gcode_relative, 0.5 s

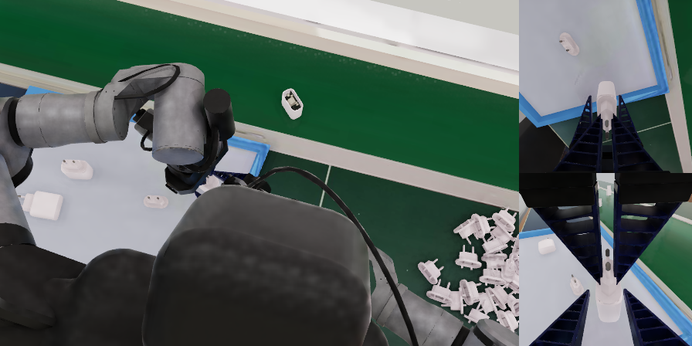R 284 131 105, 35 88 -32, 93 -37 0, 46. L 286 131 145, 0 0 -100, 93 -37 0, 12. Camera 34 -34 1167, 27 7 -96, 26 -97 0

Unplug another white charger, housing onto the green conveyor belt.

T1 G91 G1 X0.3 Y-0.3 Z0.0 A0.1 B0.2 C-0.1 S0.6
T2 G91 G1 X-0.4 Y0.4 Z-0.2 A0.0 B0.0 C0.0 S0.0
